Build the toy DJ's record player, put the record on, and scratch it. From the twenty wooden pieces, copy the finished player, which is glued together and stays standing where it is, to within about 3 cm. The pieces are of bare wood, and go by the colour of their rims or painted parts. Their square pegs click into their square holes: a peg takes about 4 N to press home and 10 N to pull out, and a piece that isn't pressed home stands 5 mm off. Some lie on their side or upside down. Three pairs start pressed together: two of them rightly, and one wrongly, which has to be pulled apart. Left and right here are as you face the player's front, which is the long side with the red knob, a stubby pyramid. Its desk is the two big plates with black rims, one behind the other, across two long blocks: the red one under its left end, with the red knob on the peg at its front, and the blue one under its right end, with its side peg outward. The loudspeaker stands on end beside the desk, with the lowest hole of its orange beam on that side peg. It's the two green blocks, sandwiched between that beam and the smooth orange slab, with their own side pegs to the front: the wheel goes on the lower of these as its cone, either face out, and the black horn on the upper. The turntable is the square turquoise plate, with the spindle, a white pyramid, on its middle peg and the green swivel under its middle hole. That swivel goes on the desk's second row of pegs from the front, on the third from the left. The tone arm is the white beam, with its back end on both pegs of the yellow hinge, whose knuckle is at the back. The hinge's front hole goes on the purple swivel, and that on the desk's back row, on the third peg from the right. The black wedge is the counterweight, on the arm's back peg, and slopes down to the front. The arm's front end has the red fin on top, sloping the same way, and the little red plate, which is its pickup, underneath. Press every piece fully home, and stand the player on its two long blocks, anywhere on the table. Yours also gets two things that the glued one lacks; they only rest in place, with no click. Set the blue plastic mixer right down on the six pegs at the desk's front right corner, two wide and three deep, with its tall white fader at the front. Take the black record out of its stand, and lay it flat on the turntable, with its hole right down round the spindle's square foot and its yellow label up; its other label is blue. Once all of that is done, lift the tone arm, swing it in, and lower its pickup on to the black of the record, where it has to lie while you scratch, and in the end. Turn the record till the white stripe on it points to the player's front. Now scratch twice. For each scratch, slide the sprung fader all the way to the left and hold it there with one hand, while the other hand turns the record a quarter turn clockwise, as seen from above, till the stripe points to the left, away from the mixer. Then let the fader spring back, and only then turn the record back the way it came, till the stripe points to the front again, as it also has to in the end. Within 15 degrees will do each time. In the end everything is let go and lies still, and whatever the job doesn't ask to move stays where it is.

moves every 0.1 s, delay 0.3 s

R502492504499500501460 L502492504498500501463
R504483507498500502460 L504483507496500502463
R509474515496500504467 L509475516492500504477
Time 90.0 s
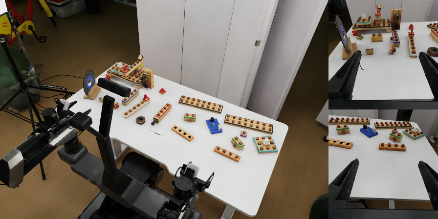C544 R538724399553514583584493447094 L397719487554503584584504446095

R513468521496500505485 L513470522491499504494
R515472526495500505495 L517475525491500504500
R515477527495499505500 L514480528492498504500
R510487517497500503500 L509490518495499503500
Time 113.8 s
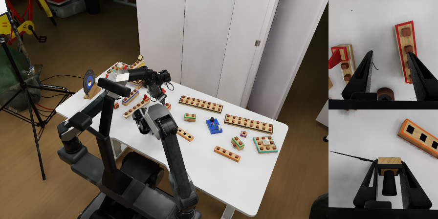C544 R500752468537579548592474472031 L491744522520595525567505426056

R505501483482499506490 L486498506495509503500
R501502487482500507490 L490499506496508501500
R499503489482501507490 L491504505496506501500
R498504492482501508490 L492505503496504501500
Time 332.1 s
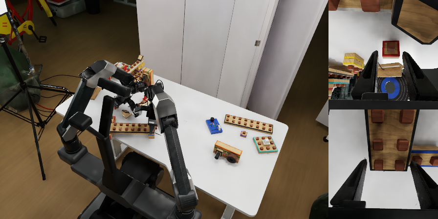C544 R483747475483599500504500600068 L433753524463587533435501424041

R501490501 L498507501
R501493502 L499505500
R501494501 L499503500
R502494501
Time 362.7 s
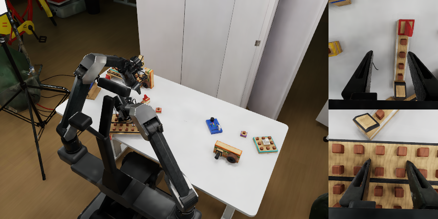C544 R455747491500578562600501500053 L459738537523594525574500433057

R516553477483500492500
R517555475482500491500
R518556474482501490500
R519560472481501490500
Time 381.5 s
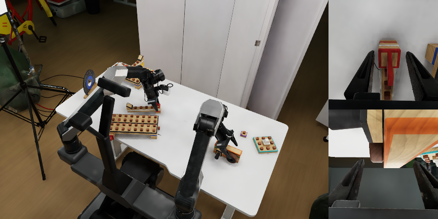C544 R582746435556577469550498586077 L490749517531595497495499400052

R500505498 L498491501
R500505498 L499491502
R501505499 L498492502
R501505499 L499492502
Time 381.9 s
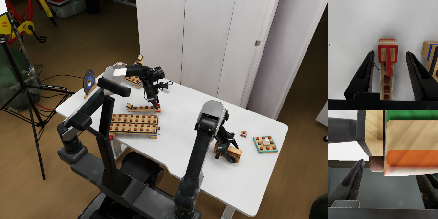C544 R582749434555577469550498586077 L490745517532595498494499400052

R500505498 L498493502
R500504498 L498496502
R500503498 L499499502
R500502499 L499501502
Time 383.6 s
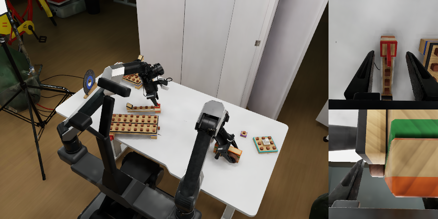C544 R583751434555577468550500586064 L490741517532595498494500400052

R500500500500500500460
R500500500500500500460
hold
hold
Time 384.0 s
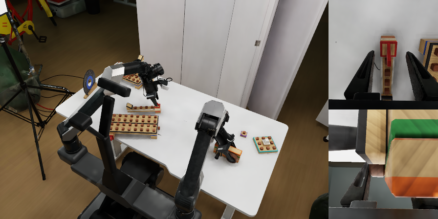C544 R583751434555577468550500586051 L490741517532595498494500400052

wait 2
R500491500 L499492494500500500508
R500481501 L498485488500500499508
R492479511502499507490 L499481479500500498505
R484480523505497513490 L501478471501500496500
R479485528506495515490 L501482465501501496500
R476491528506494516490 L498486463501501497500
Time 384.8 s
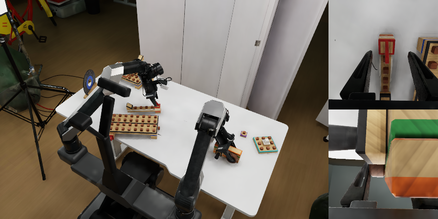C544 R581748434551579466550504586051 L489738515533594498496500400060

R474494526506494517490 L495489463501501497500
R473496526505495517490 L492491463500501496500
R472497525505495517490 L489493463500501496500
R471498525506495517490 L486495464500501496500
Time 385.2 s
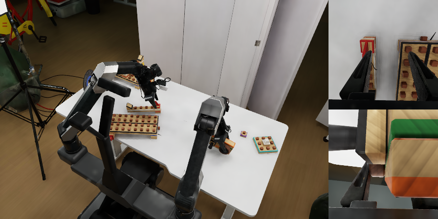C544 R571744443531592476543509590051 L489732502539592499496501400060

R471498523506495517490 L485497467500501497500
R470498523506495517490 L484499470500501497500
R470498522506495516490 L486500475
R469497522506495516490 L486501478500500498500
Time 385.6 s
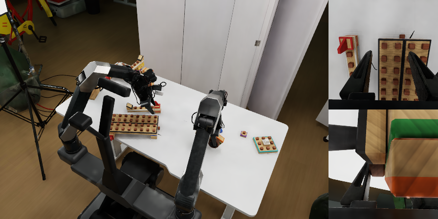C544 R560744452508598484534513593051 L485730489544590498495500400060

R468496521506495516490 L489502483
R468496521506495516490 L489502485500501498500
R468496519506495517490 L491502487
R468495519506495517490 L492502488
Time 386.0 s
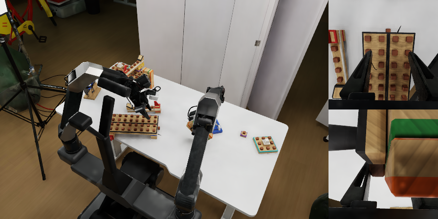C544 R547744461484598491525513596051 L480730481547588498496500400060

R467495518506496517490 L494503490499500499500
R466495518506496518490 L495503492
R467496516506496517490 L495504493
R470497515506496516490 L496504493
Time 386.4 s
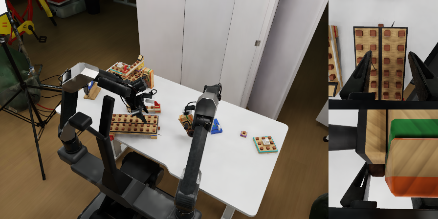C544 R534743468460592497517510598051 L477731477549587498495500400060

R473498513505497514490 L498505494
R477499512505498513490 L499505496
R480499510505498511490 L500506497
R483500507503498510490 L501508498
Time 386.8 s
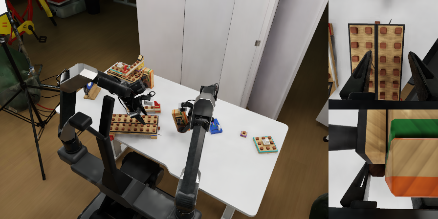C544 R522743473440580501511507599051 L476733476549587497495499400060

R485500505503498508490 L501505498
R487501505503499507490 L500503498
R489501504502499506490 L499502498
R490501503502499506490 L499502498
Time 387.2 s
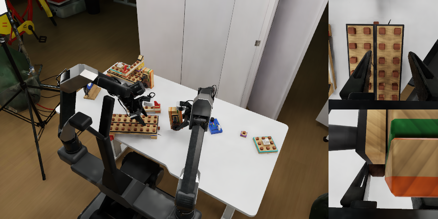C544 R516743477429571503508503600051 L476734475550587497495499400060

R492502503502499505490 L500502498
R493503502501499503490 L500501498
R495503502
R496503501
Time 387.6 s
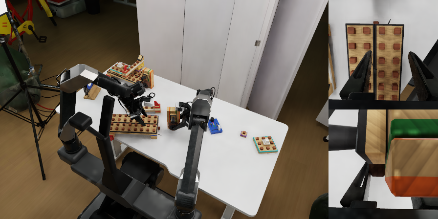C544 R512745478424565504507502600051 L476734475550587497495499400060

R497504501
R498504500
R498501500
R498498500
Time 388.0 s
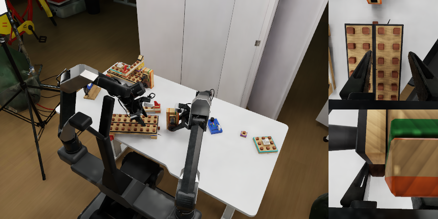C544 R512747478424565504506502600051 L476734475550587497495500400060

R498497501
R498496501
R498496501
R498496501
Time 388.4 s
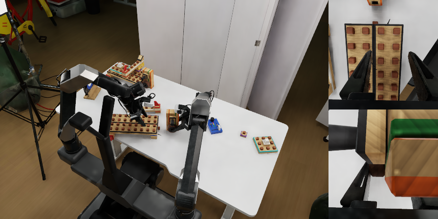C544 R512749478424565504506502600051 L476734475550587497495500400060

R498497501
R499497501
R499498501
hold
hold
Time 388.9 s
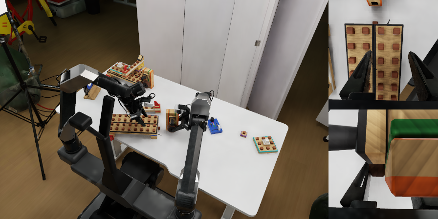C544 R511748478423564504506502600051 L476734475550587497495500400060

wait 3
L502510500500500499500
L504518500
L503521500
L503517500500501501500
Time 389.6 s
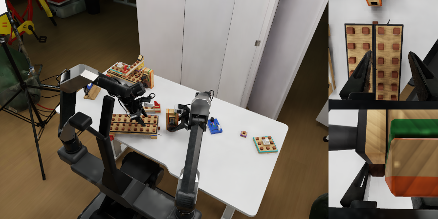C544 R511748478423564504506501600051 L477735475551586497495500400060

L503512500
L502509500
L502508500
L502507500
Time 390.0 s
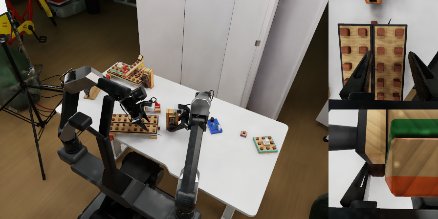C544 R511748478423564504506501600051 L478742475550587497495499400060

L502505499
L502505499
L502506500
L501505500
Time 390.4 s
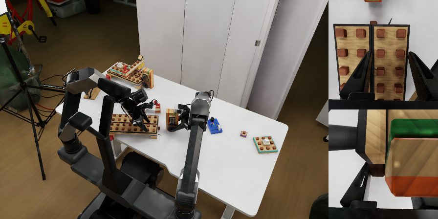C544 R511748478423564504506501600051 L478745475550587497495499400060

hold
hold
hold
hold
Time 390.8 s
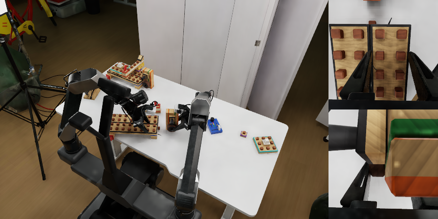C544 R511748478423564504506501600051 L479747475550587497495499400060

L500499500500501499460
L500499500500501499460
L500499501500500500460
L500500501500500500460
L500500500500500500460
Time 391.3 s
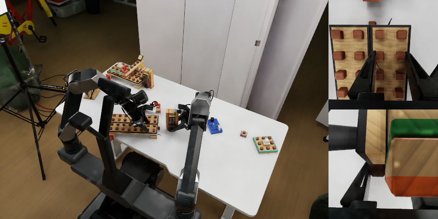C544 R511748478423564504506501600051 L479747475550587497494500400045

L500499500500500500460
hold
hold
hold
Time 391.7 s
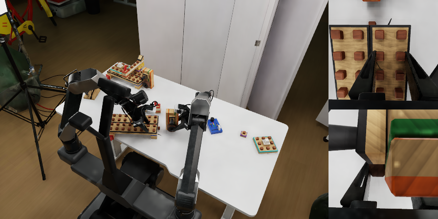C544 R511748478423564504506501600051 L479747475550587497494500400045

hold
R498504499
R496508499500501501490
R494508498
R493507497
R493505498
R493504498
R493504499
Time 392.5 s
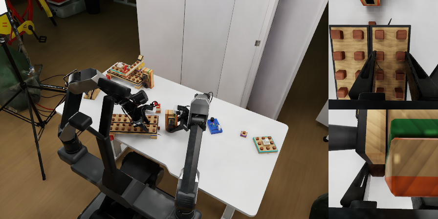C544 R509750479423564505507500600051 L479747475550587497494500400045

R493503499
R494503499
R494503499
R494503499
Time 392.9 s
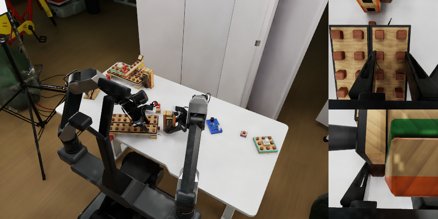C544 R507752479423564505507500600051 L479747475550587497494500400045

R493503498
R495502498
R498501498
hold
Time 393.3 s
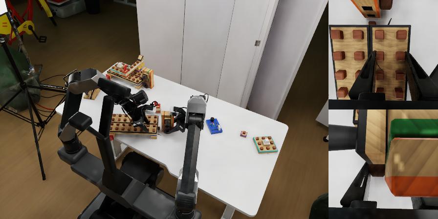C544 R505752479423564505507500600051 L479747475550587497494500400045

hold
R499502499499500499490
R497503499
R496503500
R496502499
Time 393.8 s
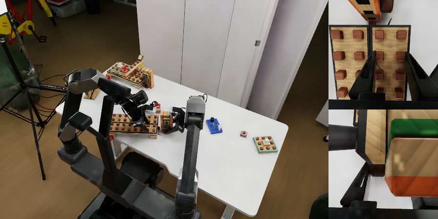C544 R504753479423564505507501600051 L479747475550587497494500400045

R497501499
R497501499
R497501499
R497501499
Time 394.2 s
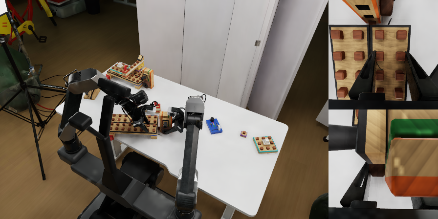C544 R503753479423564505507501600051 L479747475550587497494500400045

R498501499
hold
hold
hold
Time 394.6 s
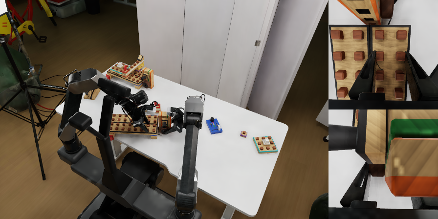C544 R502753479423564505507501600051 L479747475550587497494500400045

R497500499500499500490 L502499500500500499490
R494500499 L504497500500500498490
R492500499 L506496501500501497490
R490499498499498501490 L508495501501501496490
R489499498 L507495500500501496490
R488499498 L509493500500501495490
R488499498500498502490 L512492500501501494490
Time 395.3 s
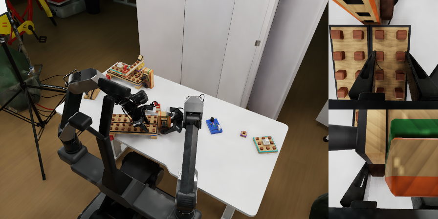C544 R501753479424565505507501600051 L479747475550587497494500400045

R488499497500497503490 L514490500501501494490
R500500500500500500490 L500500500500500500490
hold
hold
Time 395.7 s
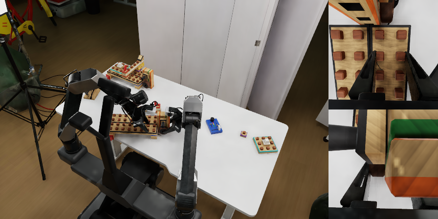C544 R500753479424565504506500600051 L479747475550587497494500400045

L502499500
R502500500 L502499500
R505500500 L502499500
R504500500 L502499500
R503500500
R503501500 L502499500
R503501500
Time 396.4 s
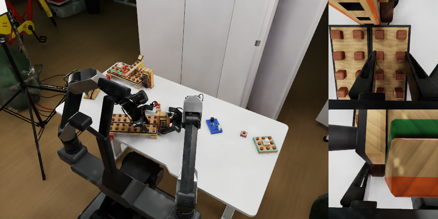C544 R500753479424565504506501600051 L479747475550587497494500400045

R502501499
R502501499
R502501500
hold
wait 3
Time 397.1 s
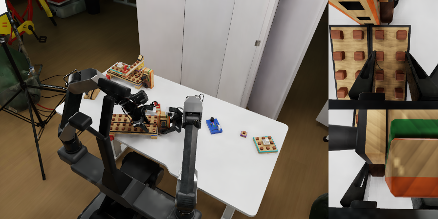C544 R500753479424564504506501600051 L479747474550586497494500400045

R498500500 L499500501
R495499501 L499499502500500499490
R492499502 L495499503
R489499503 L493498503
R490499503 L494498503
R490499502 L494498502
R490499502 L493498502
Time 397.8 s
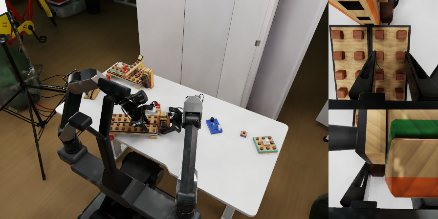C544 R500753479424565504507501600051 L478747475551586497494500400045

R488499503 L492498503
R491499502 L494498502
R491499502 L495498502
R490499502 L494498503
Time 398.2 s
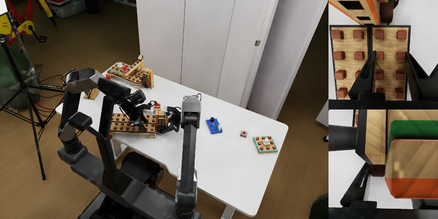C544 R497753480424565504507501600051 L476747476551586497494500400045

R491500502 L495498502
R494499501 L497498501
R495499500 L499498501
R495500500 L499498501
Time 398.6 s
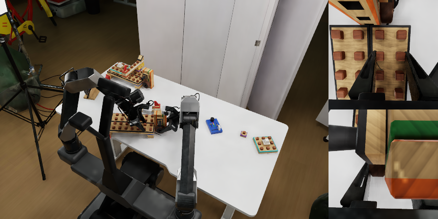C544 R496753481424565504507501600051 L474747476551586497494500400045

R496499500 L499498500
R496499501 L499498500
R496499501
R497500500
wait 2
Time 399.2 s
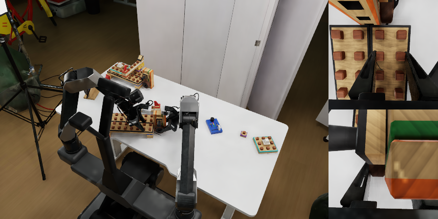C544 R495753481424565504506501600051 L474747476551586497494500400045

hold
R499499500501499500518 L500500500500500500514
R499499500501499500518 L501500500500500500510
R499500500500499500514 L501500500500500500507
R503501500
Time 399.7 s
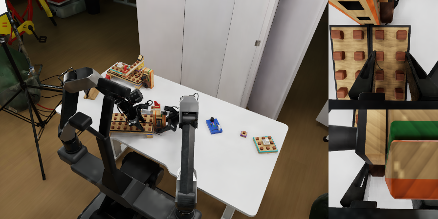C544 R495753481424565504506501600053 L473747476551586497494500400046

R504502500
R502501500
R502501500
R504500500 L499498500
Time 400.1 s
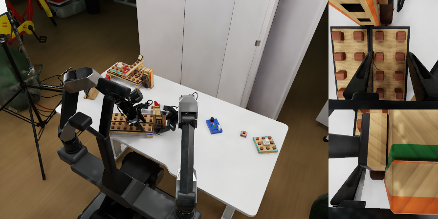C544 R493752481423564504505500600067 L474746476552586497494500400054

R505499500 L498496500
R510497500 L498490501
R515496500 L497484501
R525495501498505498500 L497478509500496499500
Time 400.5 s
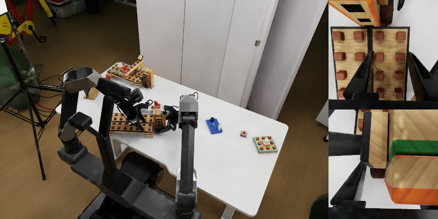C544 R495751481423564504505500600067 L473746476551586496494500400054

R532495502496508496500 L495476517499492500500
R531497504494512493500 L496482528499486501500
R527499508494516491500 L497490536499482502500
R523499508495516491500 L496497538498482503500
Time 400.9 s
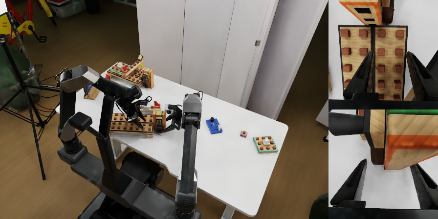C544 R503750480425566506509502600067 L472739479550586498498499400054

R521497507496516491500 L495501538497482503500
R523498507496517492500 L493503538497481503500
R523497507497518493500 L492502538498481503500
R523497507497518493500 L491501537498481503500
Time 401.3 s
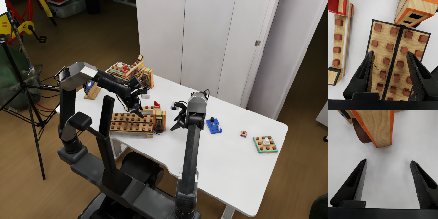C544 R513750484437576515533508594067 L471735493548587508522496403054

R522496506498518494500 L490501536498482503500
R522496506498519495500 L487502536498482503500
R523496506499519495500 L486502536498481502500
R523495506500518495500 L484502535498481502500
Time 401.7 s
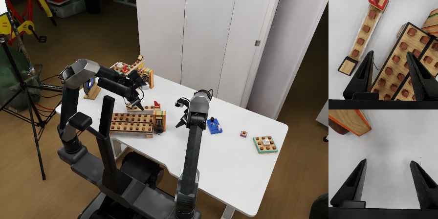C544 R522749487451583526557508582067 L468736507542589517547495412054

R522495505500519496500 L483501534498482502500
R522495504500519496500 L482502533498482502500
R523496504501519497500 L481502533498482502500
R523496504502519498500 L479502532498482502500
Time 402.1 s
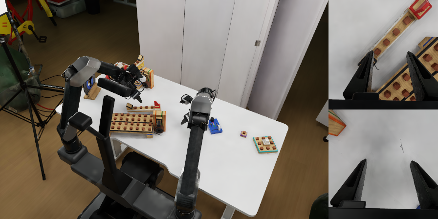C544 R532748490465586536578505563067 L462736520534591524568494427054

R523496503502519498500 L478502532498482502500
R522495502502519498500 L477502531498482502500
R522495502503519498500 L476502530498482502500
R522495501504519499500 L475502528498482502500
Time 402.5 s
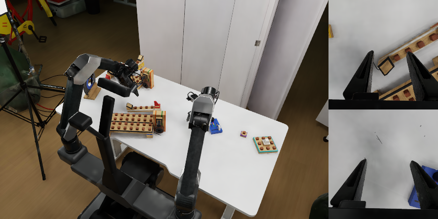C544 R541746492480587545592501539067 L454736532526592529584494447054

R522494500504519499500 L474502528499482502500
R521494499504519500500 L472502527499483501500
R520493499505519500500 L471502525499483501500
R518493498505517500500 L470502524499482502500
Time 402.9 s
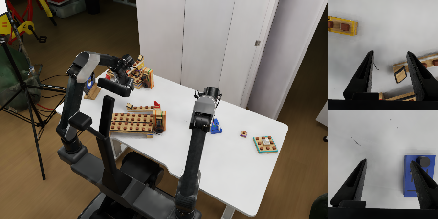C544 R550744493496585553599498512067 L445736543516593533595495470054

R516494498505514500500 L470502523499482502500
R514495498504512500500 L469503522498483501500
R512496498504511501500 L468503521499483501500
R510497498504509501500 L468503522499482502500
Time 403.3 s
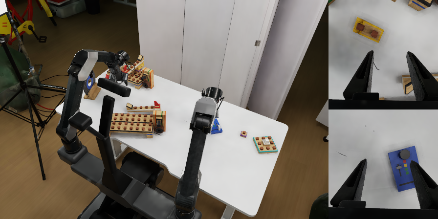C544 R558742493509581558599498487067 L434736553506594534600496494054

R509498498503508500500 L470503522499483502500
R508501499502507500500 L474504524499485501500
R506503500502505501500 L477506524499487501500
R504506500501503501500 L482507523500489501500
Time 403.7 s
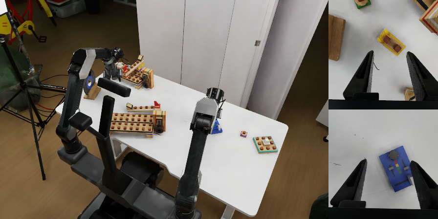C544 R562740493517578560596500474067 L423736561497594534598497518054

R503508500 L485507520500491501500
R502509501 L489507517499493501500
R501510502 L490507515499494501500
R500509500 L492507513500495501500
